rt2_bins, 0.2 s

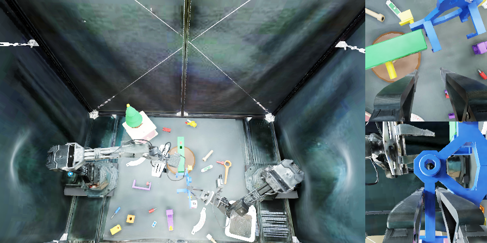R -70 -34 233, 49 87 2, -2 4 -100, 14. L 25 64 226, -13 -45 -88, -97 24 2, 29. Camera -217 19 1256, 44 -1 -90, 1 -100 2

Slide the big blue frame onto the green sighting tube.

0 128 128 128 128 129 126 255 128 128 128 128 128 128 133
